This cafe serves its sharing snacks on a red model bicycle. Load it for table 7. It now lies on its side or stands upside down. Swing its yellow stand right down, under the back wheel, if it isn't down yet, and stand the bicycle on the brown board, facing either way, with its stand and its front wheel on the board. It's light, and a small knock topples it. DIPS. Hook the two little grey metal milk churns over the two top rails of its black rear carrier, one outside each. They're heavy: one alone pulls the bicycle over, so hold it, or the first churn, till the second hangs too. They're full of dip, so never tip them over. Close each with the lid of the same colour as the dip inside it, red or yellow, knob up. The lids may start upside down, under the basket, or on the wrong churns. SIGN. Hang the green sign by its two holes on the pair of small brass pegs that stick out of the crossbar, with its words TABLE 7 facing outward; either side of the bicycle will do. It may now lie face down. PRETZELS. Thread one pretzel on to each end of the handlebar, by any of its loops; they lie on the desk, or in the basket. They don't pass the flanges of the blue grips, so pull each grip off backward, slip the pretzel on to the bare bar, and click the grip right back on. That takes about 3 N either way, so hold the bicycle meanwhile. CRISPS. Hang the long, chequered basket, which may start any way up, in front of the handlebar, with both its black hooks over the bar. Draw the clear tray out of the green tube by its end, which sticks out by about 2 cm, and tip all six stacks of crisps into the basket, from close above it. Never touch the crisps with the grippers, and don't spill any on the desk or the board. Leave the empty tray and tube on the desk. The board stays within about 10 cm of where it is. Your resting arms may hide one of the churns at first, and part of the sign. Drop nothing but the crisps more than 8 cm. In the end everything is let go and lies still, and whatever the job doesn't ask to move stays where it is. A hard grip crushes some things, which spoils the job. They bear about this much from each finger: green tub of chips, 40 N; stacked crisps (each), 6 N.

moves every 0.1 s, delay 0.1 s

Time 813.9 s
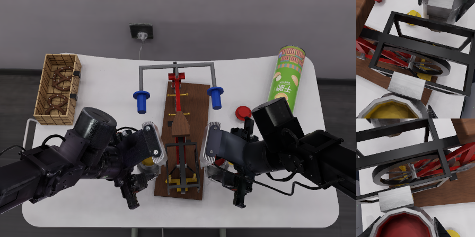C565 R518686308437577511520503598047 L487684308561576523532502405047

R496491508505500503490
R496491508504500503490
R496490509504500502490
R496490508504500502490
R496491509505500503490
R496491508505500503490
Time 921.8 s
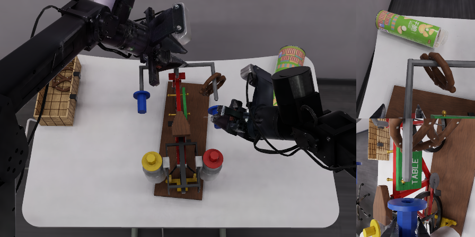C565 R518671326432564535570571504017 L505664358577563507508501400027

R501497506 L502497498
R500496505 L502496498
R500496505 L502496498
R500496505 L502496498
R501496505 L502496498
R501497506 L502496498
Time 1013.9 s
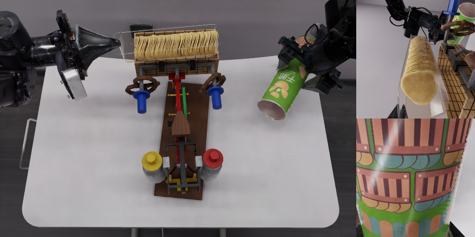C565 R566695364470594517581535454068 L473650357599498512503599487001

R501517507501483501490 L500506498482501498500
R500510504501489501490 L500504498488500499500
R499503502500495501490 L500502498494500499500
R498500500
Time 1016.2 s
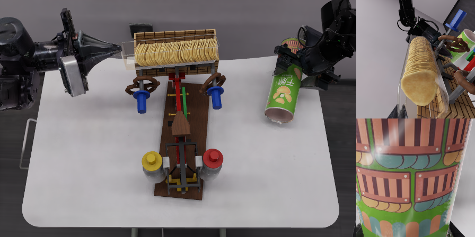C565 R567703367466593512589536472068 L473653356599499512507587452001

R500512501 L500502500472500497500
R500512501 L500504500468500497500
R500513501 L500504500466500497500
R500511500 L500504500464500497499
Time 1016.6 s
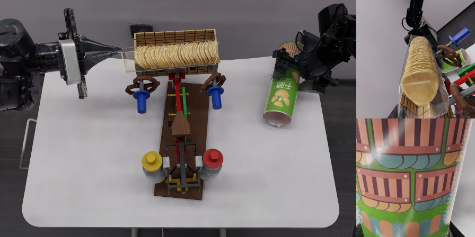C565 R567708367466593511589536472068 L473654356599499512510564424001

R500509500 L500505501463500497499
R501505500 L500505502462500496499
R500503500 L500505503462500496499
R500502500 L500502504464500496499
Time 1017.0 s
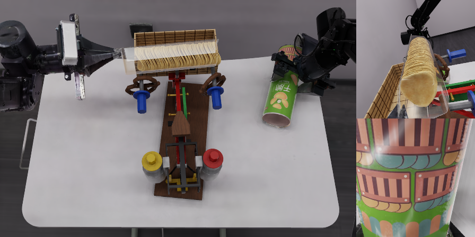C565 R567710367466593512589536472068 L473657357599500512512522403001

R500502500 L500500505464500497499
R500502500 L500500507464500497499
R500502500 L500501507463500497499
R500502500 L500502507463500496499
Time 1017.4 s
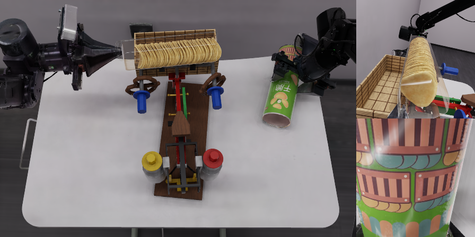C565 R567710367466593512589536472068 L473658359599501512512477403001

L500502507463500496499
L499503507464500496499
L499503507464500497499
L499504506467500497499
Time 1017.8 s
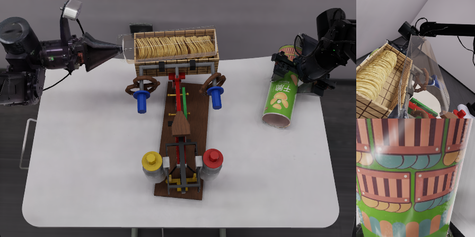C565 R567710367466593512589536472068 L473659361599501511509435425001

L500505504469500497499
L500504503478500498499
L499502502486500499499
L499500502494500500499
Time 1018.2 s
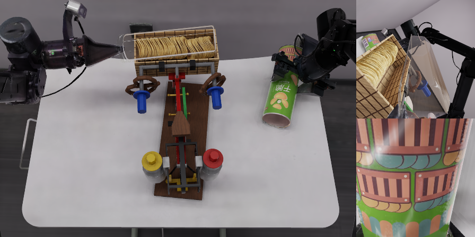C565 R567710367466593512589536472068 L473661362599501511506413451001

hold
hold
hold
hold
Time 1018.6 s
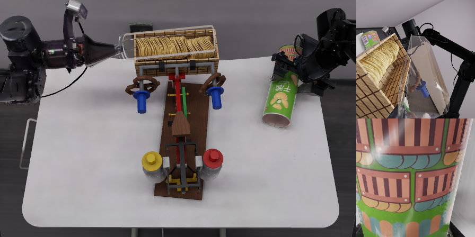C565 R567710367466593512589536472068 L473661363599502511506411455001

hold
hold
R500501500500500500521 L494495499
R501501500500500500521 L487491498
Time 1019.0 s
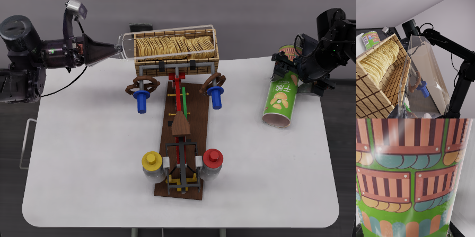C565 R567710367466593512589536472070 L472661363599502511506411455001

R503493499500500500516 L472484502509494502499
R505485498 L462479505517488505499
R509472496 L450479505526482509500
R512461497 L444482503531479512500
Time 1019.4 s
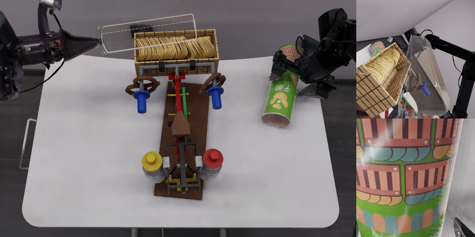C565 R568709366466593511589536472087 L460654364598503521515419443001

R513459496 L437492496530480516500
R511462494 L433499491529481518499
R507472494 L436515483525483520500
R504479496 L441528479522485520499
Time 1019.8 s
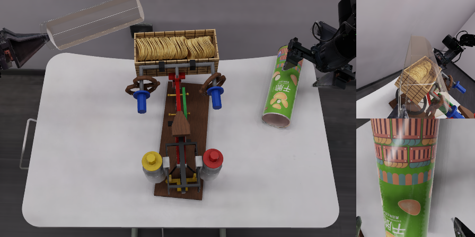C565 R573696366466593512589536472087 L435650361587510548546451426001

R501488498 L464548477517489519499
R499492498 L483561477515492517499
R499493499 L499566480513494515499
R498493500 L502565483511494514499
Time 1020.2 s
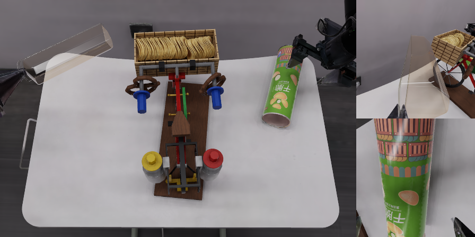C565 R574694365466593511589536472087 L423669351576517562564477427001

R498493500 L503555487510495512499
R499493500 L503547489509496511499
R499494500 L502534493507497508499
R499494500 L502526496505498505499
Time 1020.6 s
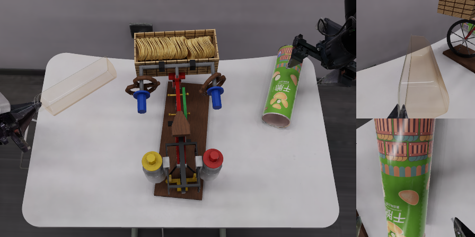C565 R574694365466593511589536472087 L424690346570521568571494430001

R498494500 L501520498503499503499
R498494500 L501518497
R499494500 L501516498
R499494500 L501516498
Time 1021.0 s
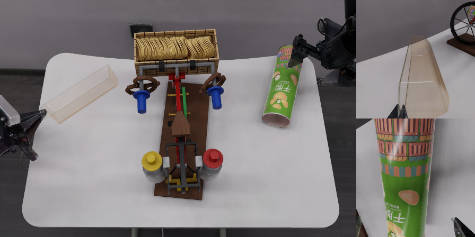C565 R574694365466593511589536472087 L424698345568521570572499430001

R498494500 L501516499
R499494500 L502517499
R499496500 L502517499
R499497500 L501518498
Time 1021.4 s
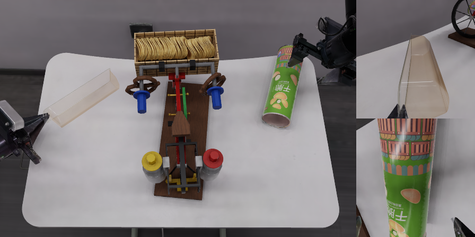C565 R574693365466593511589536472087 L424703345569520570571501430001

R500498500 L501518497498498500499
R500498500 L501517497497498500499
R499498500 L500512499497498500499
R499498500 L500509498497498499499
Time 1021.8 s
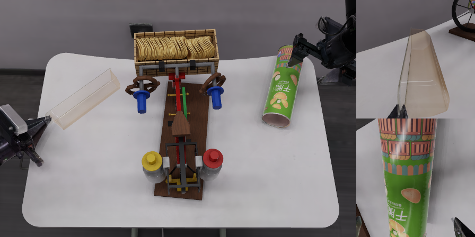C565 R574693365466593511589536472087 L424707345569519570571503430002

R499498500 L500507498497498499525
R499498500 L501506498497498499525
R500498500 L502505498497499499517
R500498500 L501504498
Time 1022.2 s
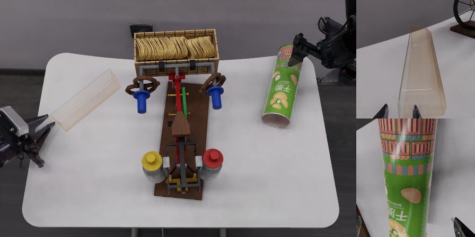C565 R574693365466593511589536472087 L424708345568520571572502430024

L501503498
L502503497
L502503497
L502503498
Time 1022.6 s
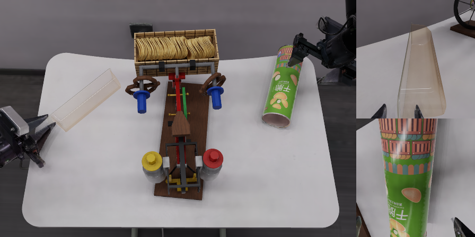C565 R574692365466593511589536472087 L424708345568520571572501430025

L502502498
L501502498
L501503498
L502503498
L502502497
L502502497
L502502498
L502502498
L501502498
L501502498
L501502498
L502502498
L502502498
L501502498
L501502498
L501502498
L502502498
L502502498
L501502498
L501502498
L502503498
L501502498
L501502498
L502503498
L497501493
L491500488
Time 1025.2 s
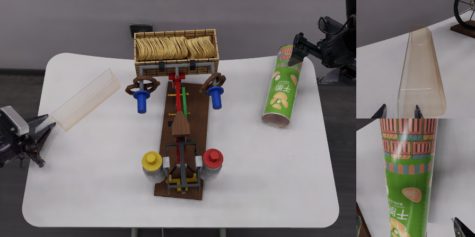C565 R574692365465593512589536472087 L424709345568521571572501431025

L485494481498498499500
L483489477499498499500
L488470482500487499514
L494455488499477498514
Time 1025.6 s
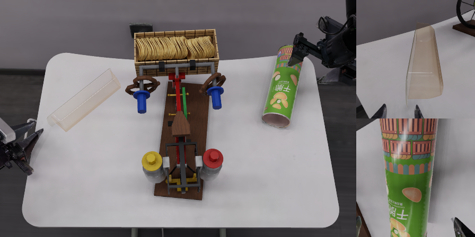C565 R574692365465593512589536472087 L417705339563522574576501435028

L495445498501471499519
L492446502501469499513
L492457501500473498514
L492467499498477497508
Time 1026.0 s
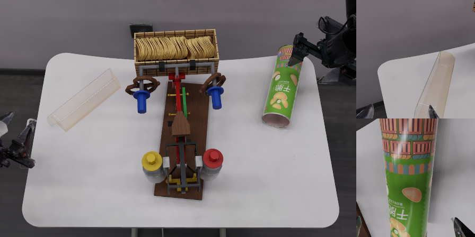C565 R574692365465593512589536472087 L416684337535520591593503463051

L494483498497484496506
L496493498497489496500
L497501498497494497500
L498502499498497498500
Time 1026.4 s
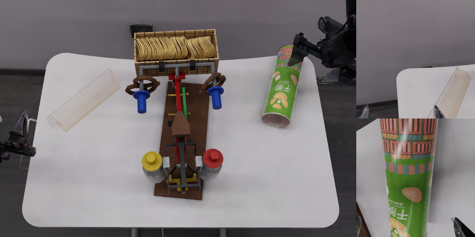C565 R574692365465593512589536472087 L415676337519520596598501481059

L500504499498498498500
L500502499
hold
L500502499
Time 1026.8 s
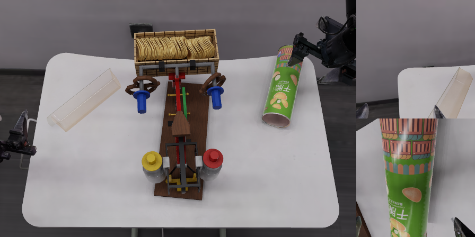C565 R574692365465593512589536472087 L414676337517520596598501482059

L500503499
L500502499
L500502499
L500502499
L500502499
L499502499
L500502499
L500502499
L500502499
L500502499
L500502499
L500502499
L500502499
hold
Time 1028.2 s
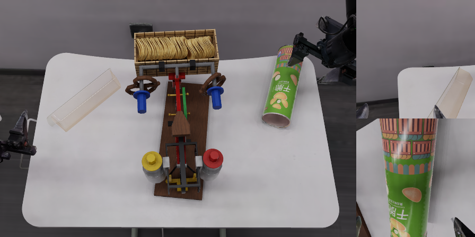C565 R574692365465593512589536472087 L414676337517521596598500483059

hold
hold
hold
hold
